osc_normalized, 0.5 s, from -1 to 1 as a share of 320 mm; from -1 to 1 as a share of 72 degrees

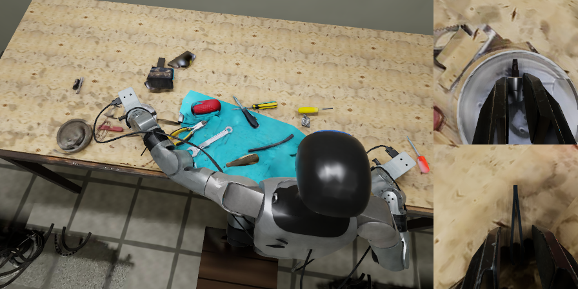R 194 -311 10, 46 -53 -71, -75 -66 0, 25. L 291 511 19, 56 40 -72, 59 -81 1, 11. Camera -138 174 860, 38 5 -92, 14 -99 0

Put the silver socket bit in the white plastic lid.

[0.001, -0.002, 0.007, -0.003, 0.000, 0.000, 1.00, 0.001, -0.001, -0.001, 0.000, 0.000, 0.000, 0.14]
